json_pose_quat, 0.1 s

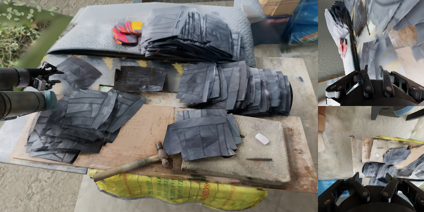R 371 -442 412, 47 1 -88, 1 100 1, 88. L 803 495 56, 65 -43 -63, -53 35 -78, 40. Camera -1 6 854, 62 2 -78, 1 -100 -2
{"right": {"position": [0.371, -0.442, 0.412], "rotation": [0.243, 0.006, 0.970, 0.004], "gripper": 0.088}, "left": {"position": [0.803, 0.495, 0.056], "rotation": [0.204, -0.427, 0.795, -0.379], "gripper": 0.040}}

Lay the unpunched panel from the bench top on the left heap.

{"left": {"position": [0.812, 0.489, 0.048], "rotation": [0.204, -0.426, 0.796, -0.379]}}
